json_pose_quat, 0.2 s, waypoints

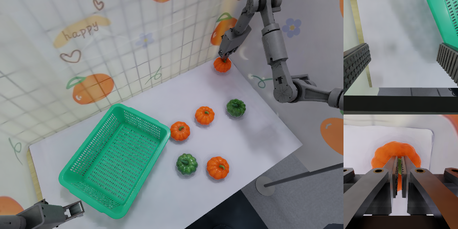R 668 -388 85, 22 -13 -97, -4 -99 12, 4. L 376 435 143, 1 0 -100, -2 -100 0, 81. Camera 239 162 775, 39 -23 -89, -52 -86 0
{"right": {"position": [0.668, -0.388, 0.085], "rotation": [0.063, 0.992, -0.013, 0.109], "gripper": 0.004}, "left": {"position": [0.376, 0.435, 0.143], "rotation": [0.002, -1.000, 0.009, -0.004], "gripper": 0.081}}

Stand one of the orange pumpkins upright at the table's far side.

{"right": {"position": [0.668, -0.388, 0.081], "rotation": [0.060, 0.992, -0.010, 0.108], "gripper": 0.001}}
